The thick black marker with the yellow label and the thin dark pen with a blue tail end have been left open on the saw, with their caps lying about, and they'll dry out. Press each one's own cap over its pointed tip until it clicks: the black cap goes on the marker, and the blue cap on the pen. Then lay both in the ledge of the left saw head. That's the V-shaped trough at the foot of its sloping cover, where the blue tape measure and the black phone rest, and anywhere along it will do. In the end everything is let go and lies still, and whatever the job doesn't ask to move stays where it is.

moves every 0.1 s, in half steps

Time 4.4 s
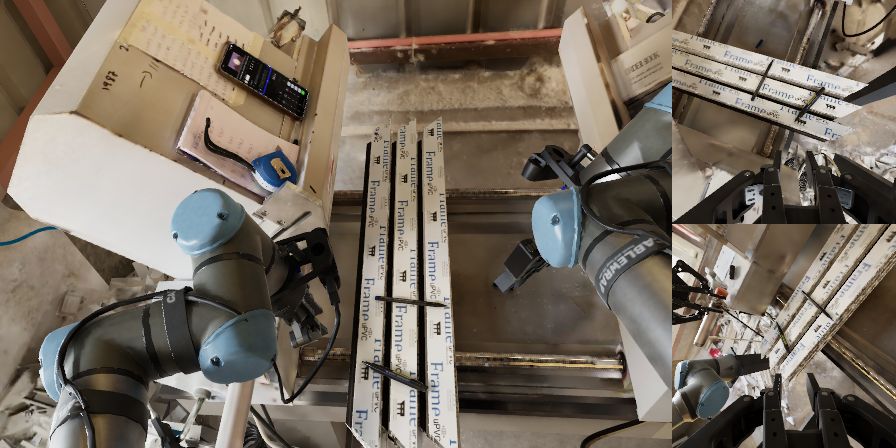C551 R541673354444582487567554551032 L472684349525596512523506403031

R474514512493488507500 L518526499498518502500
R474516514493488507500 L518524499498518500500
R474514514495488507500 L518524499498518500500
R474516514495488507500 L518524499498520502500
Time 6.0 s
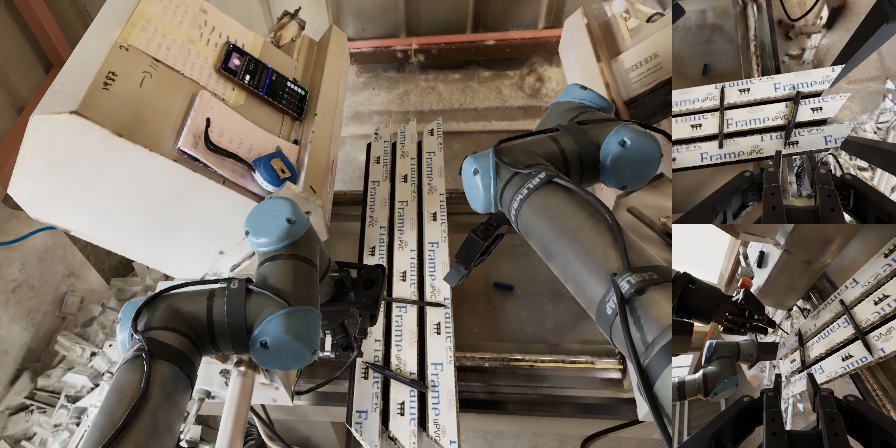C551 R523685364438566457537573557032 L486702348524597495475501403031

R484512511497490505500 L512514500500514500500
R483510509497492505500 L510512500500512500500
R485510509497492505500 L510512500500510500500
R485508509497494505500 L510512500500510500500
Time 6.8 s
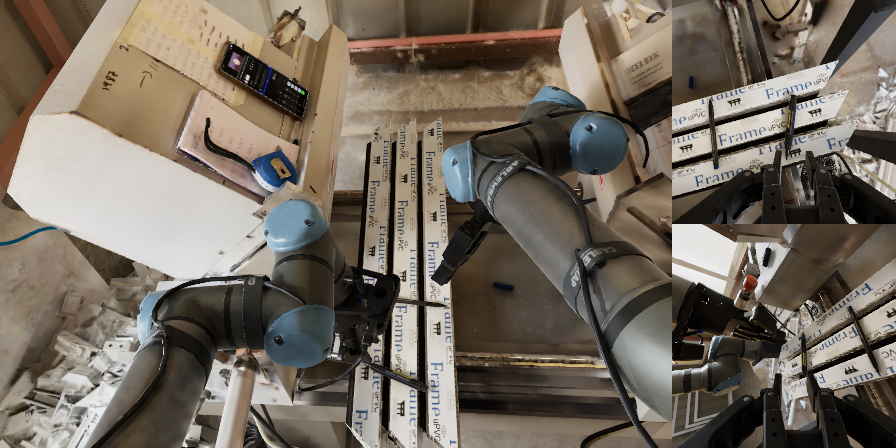C551 R519688367439561449529577557032 L489706348523597491463500407031

R491506506498496502500 L506506501500506500500
R491506506498496502500 L506506501500504500500
R493504505498496502500 L504506501498504500500
R494502503 L504504501
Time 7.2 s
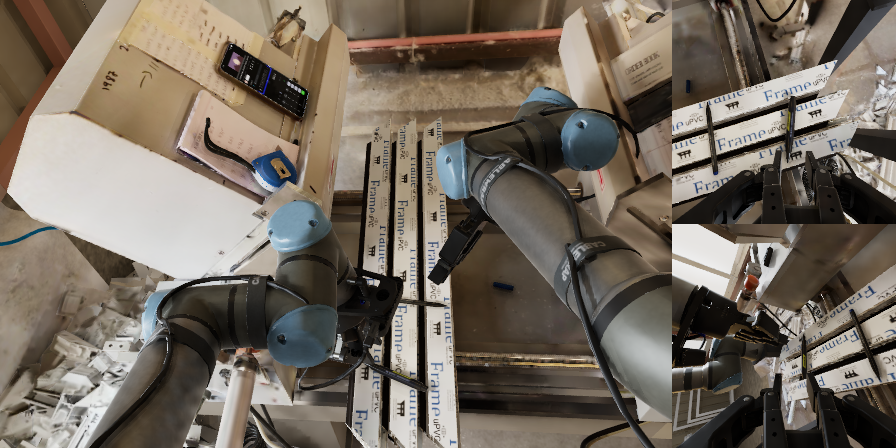C551 R518688368439560447527578557032 L490707348522597490460500408031

R494502503 L504504501500504500500
R494504503498498502500 L502504500
R494504503 L504504499500506500500
R494504503 L504504499
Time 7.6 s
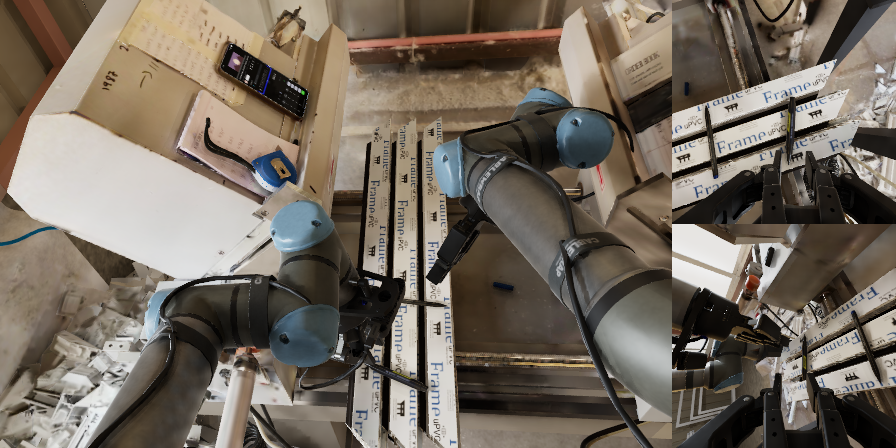C551 R517689368439558446525578557032 L491708347522597490458500409031

R494502503500498500500 L504504501
R495504505498496502500 L502504502500502500500
R494504503 L502504502500504500500
R496504503 L502504500
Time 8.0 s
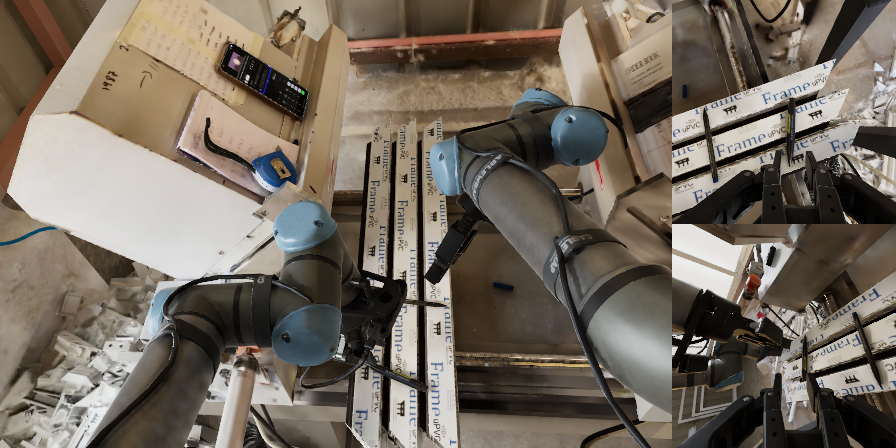C551 R516689369440557445524579556032 L491709348522597489457500410031

R494502503 L504504499500504500500
R494504503498498500500 L504504501
R495504505 L504504499500504500500
R496502503
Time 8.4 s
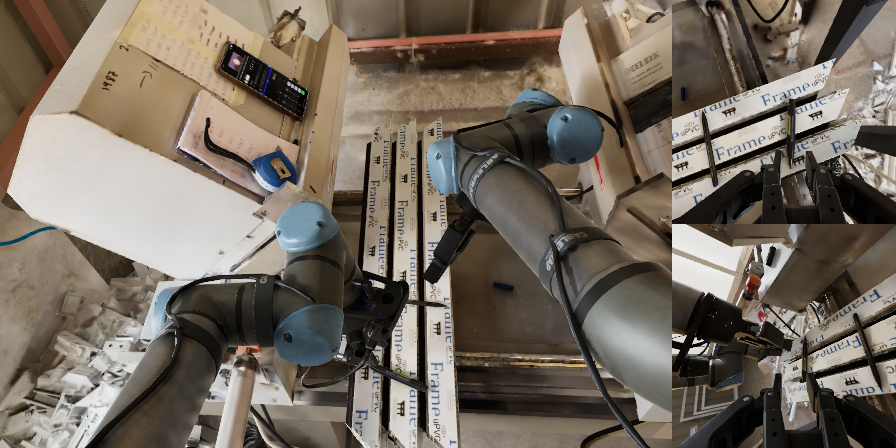C551 R515690369440557444523580556032 L492709347522597489455500411031

hold
hold
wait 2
L502512500
L504524499
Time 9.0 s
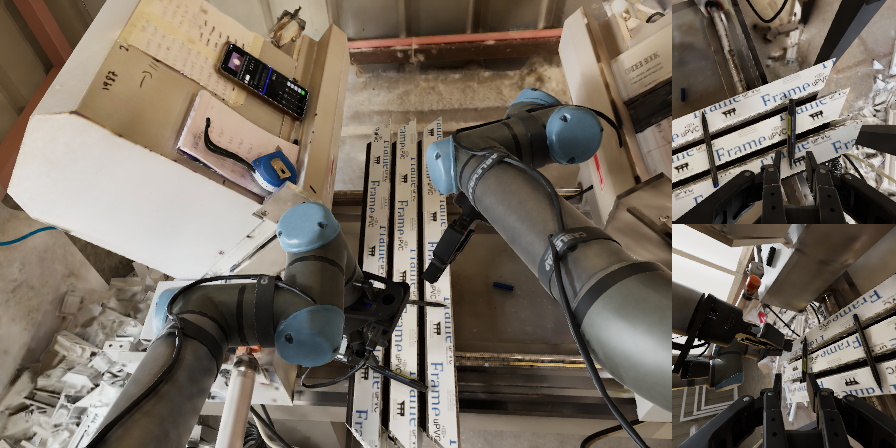C551 R515690369440557444523580556032 L492711348522597489454500411031

L504532497
L504530497
L504522497
L504518497
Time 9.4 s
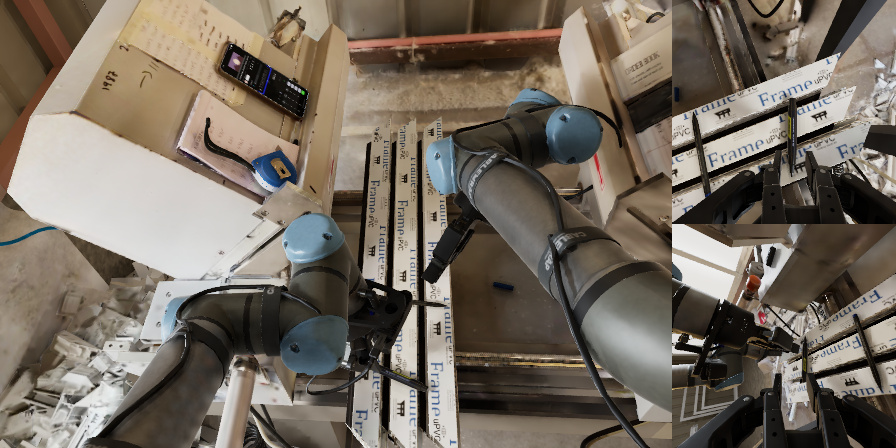C551 R515690369440557444523580556032 L493715347522597489454500411031

L502518498
L502520498
L504518497
L504516497
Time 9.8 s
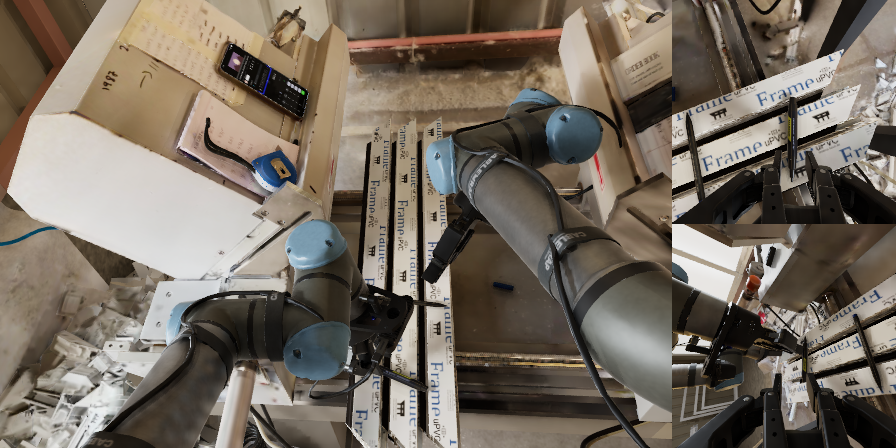C551 R515690369440557444523580556032 L493719347522597489454500411031

L504516497
L502514500
L502512500
L502508500
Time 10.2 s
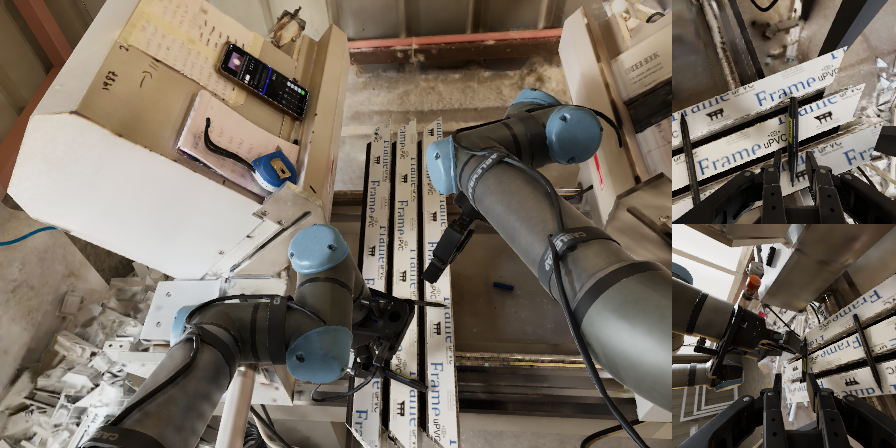C551 R515690369440557444523580556032 L494721347522597489454500411031

L502508498
L502508498
L502510498
L502508498500502500500
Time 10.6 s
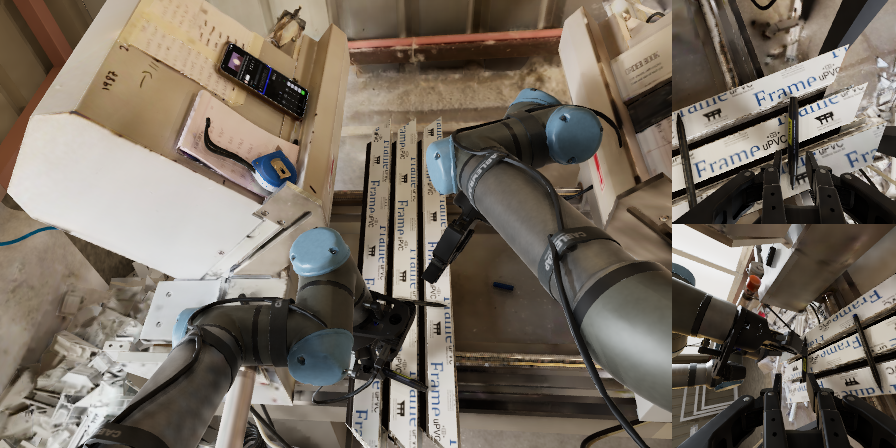C551 R515690369440557444523580556032 L494722347522597489454500411031

L502508498
L500506500
L500506500
L500506500
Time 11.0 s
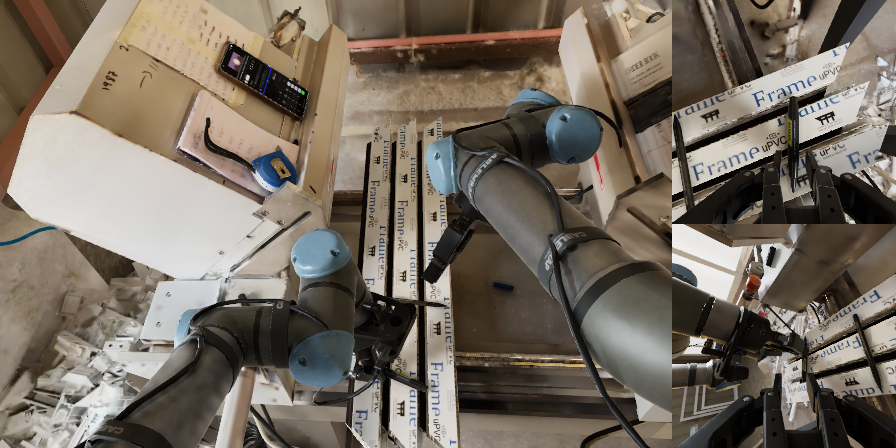C551 R515690369440557444523580556032 L494723347522597489454500411031

L500506498
L502506498
L502506498
L502506500
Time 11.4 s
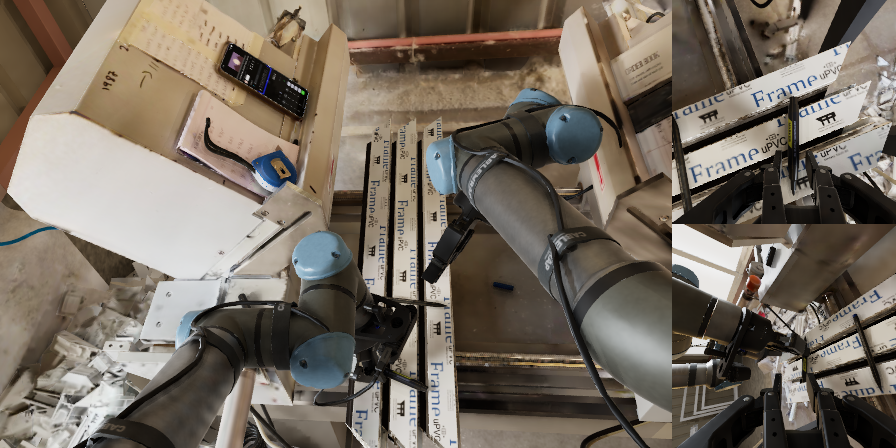C551 R515690369440557444523580556032 L494724347522597489453500412031

L500506500
L500506498
L500508498
L500506498
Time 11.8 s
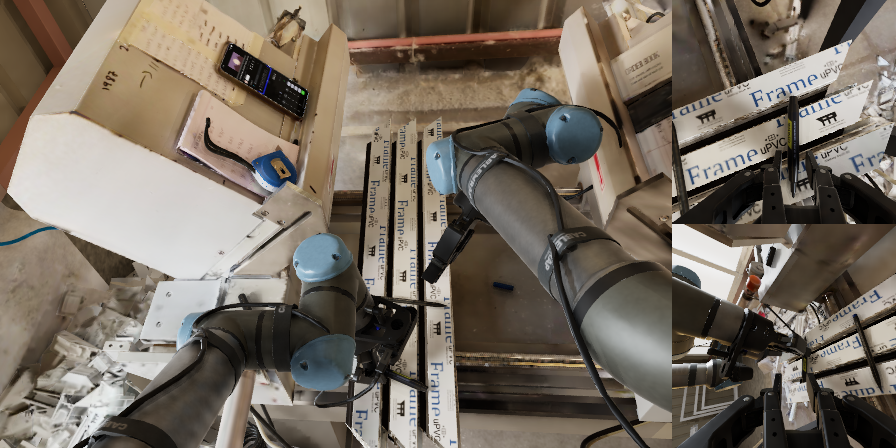C551 R515690369440557444523580556032 L494725347522597489453500412031

L500502500498500500468
L500500500498500500468
L500500500500500500468
L500500500500500500483
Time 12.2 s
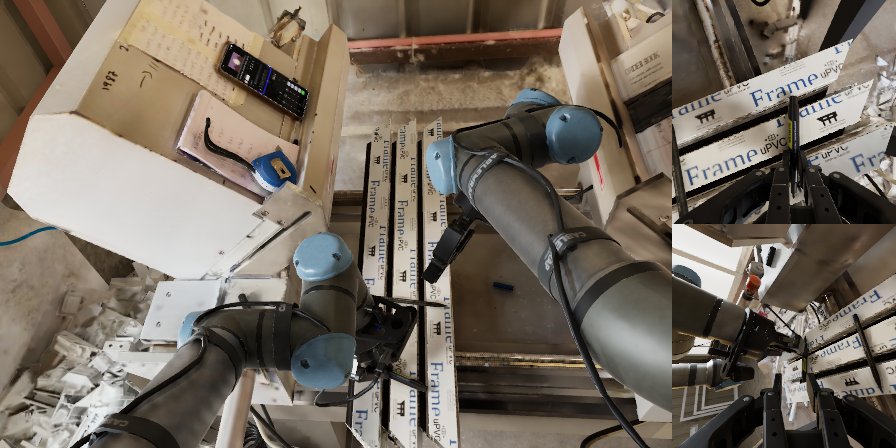C551 R515690369440557444523580556032 L494725347522597488453500412013

L500500500500500500486
L500500500500500500486
L500500500500500500486
hold
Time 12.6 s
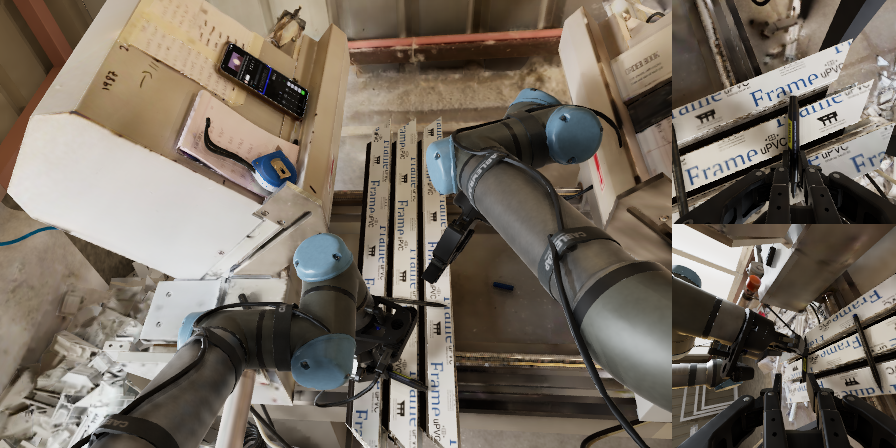C551 R515690369440557444523580556032 L494725346522597488453500412013

hold
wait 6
R497504496 L500488502502498500490
R493506493 L501476504
R490510489 L501466506504498497490
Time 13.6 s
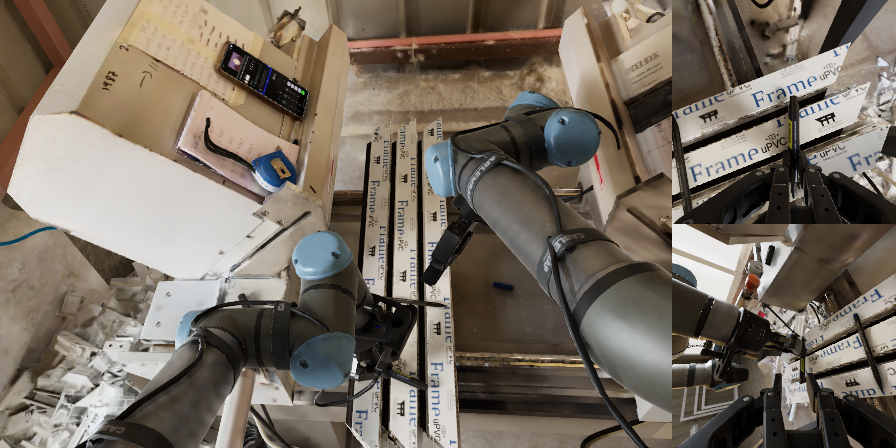C551 R514691369440557443523580556032 L494723347522597489454500411013

R490506489 L501466508503498495490
R490506489 L500468512505494493490
R490506489500502498500 L499470516507492491490
R490506489 L499472520509490490490
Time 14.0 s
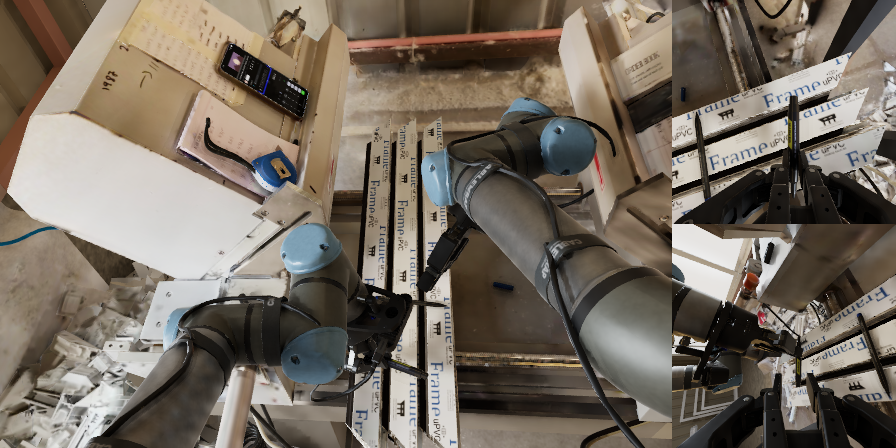C551 R513693367440557444524580556032 L494717349526596493457505410013

R492506489 L499472520509490490490
R492506489498502500500 L501474520509490490490
R490506489 L499474520510490488490
R490506489 L499474520510490488490
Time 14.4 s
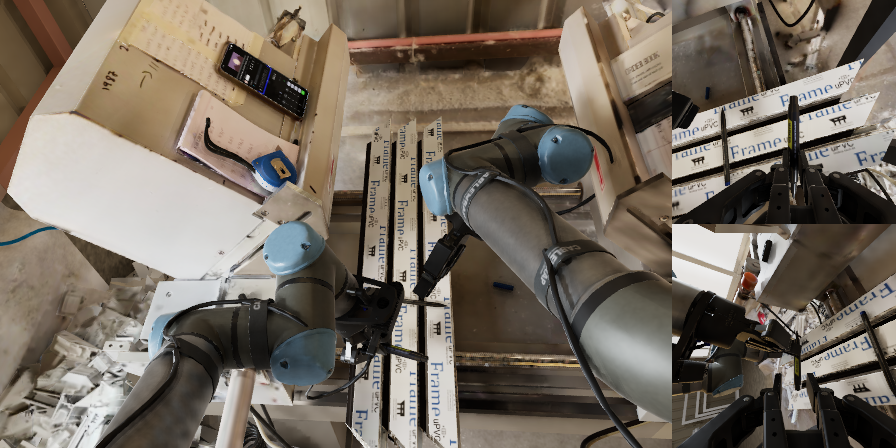C551 R511694365440557444525580555032 L494713353533594500464513408013

R490506487500502498500 L499474520510488488490
R492506489 L499476520508488488490
R492506489 L499478520508490488490
R492506491 L499478518508492488490
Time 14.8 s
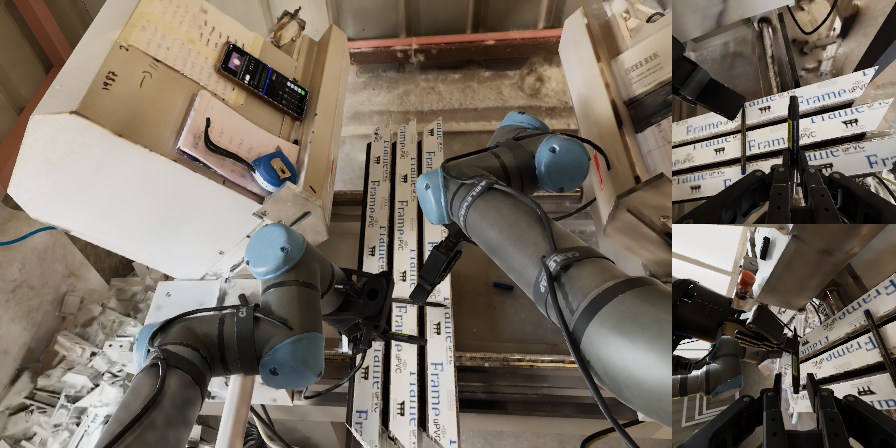C551 R510696363440557444526580554032 L494709356539592507471520406013

R492504491 L501480516509492490490
R493504493 L500482514507492493490
R495502495500502498500 L500488510505494495490
R495502495 L501490508503496495490
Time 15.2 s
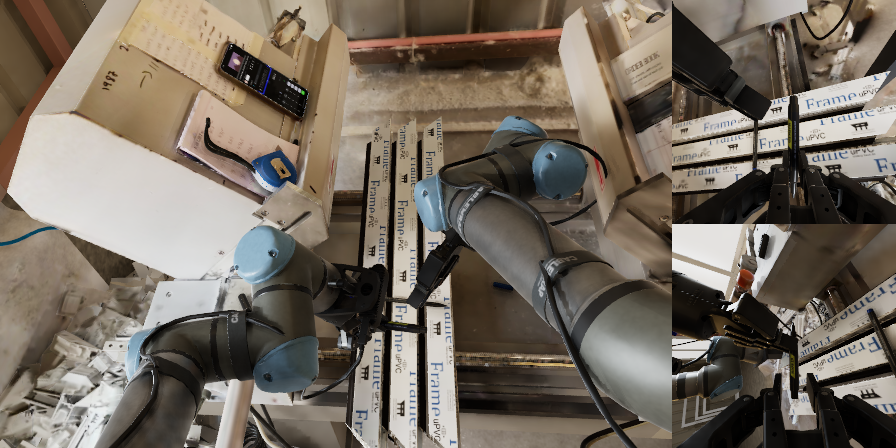C551 R508697362440558444527580554032 L494705359543589513476525406013

R497500494 L504490510
R497502492 L506488509502498498490
R497502494 L504488512504498497490
R495502495 L505490507
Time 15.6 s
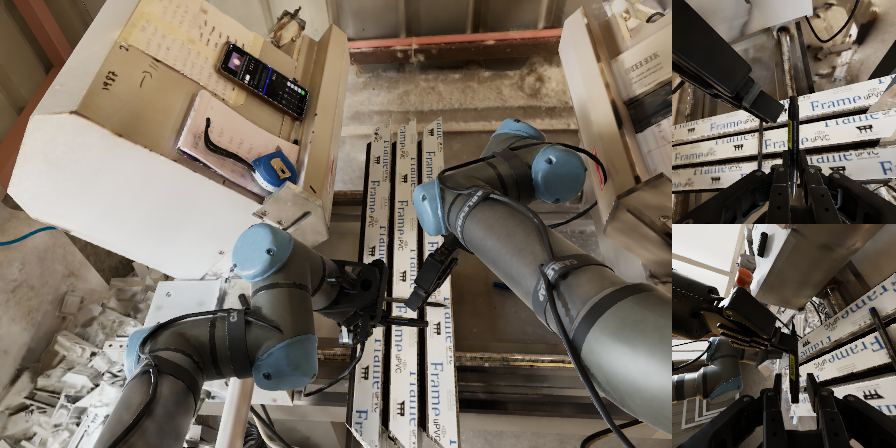C551 R508697361440558444527580554032 L495704360544589515478527406013

R495502497 L504490510504498497490
R497500494 L503492508
R497500496 L503492508502498498490
R497500496 L503492506
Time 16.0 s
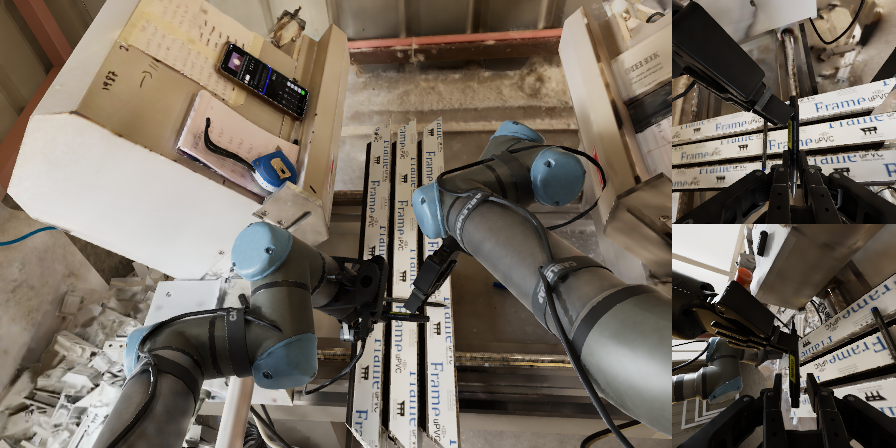C551 R507698361440558444527580554032 L496702361545588516479528406013

R497500496498502500500 L503492506502498498490
R497500496 L503494506
R499500496 L503494506
R500500498 L503496504
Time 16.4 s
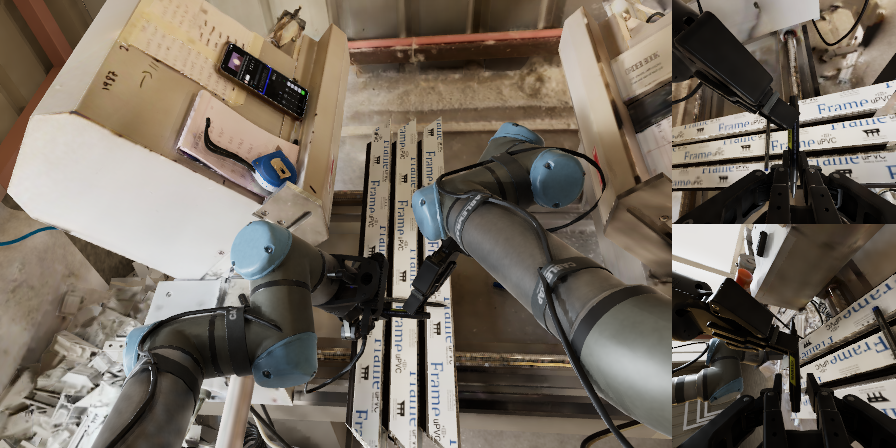C551 R507698360440557444528580553032 L496701362545587517480529406013

R500500498 L503496504
R498500498 L505496503
L505496503
R497500496 L505496503
